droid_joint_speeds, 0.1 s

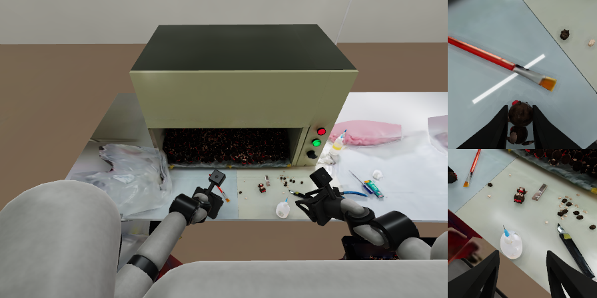R joints 35 50 7 -136 20 32 -23, 421 -184 123, 60 48 -64, 60 -80 -3, 44. L joints 12 23 -22 -103 -1 40 -15, 480 88 18, 52 -34 -78, -56 -83 -1, 23. Torso joints 720. Base. Camera 66 57 717, 69 0 -72, 0 -100 -1

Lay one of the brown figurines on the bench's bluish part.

[0.00, 0.00, 0.00, 0.00, 0.00, 0.00, 0.00, 0.52, 0.00, 0.00, -0.01, -0.12, 0.00, 0.13, 0.00, 0.81, 0.000, 0.000, 0.000, 0.00]
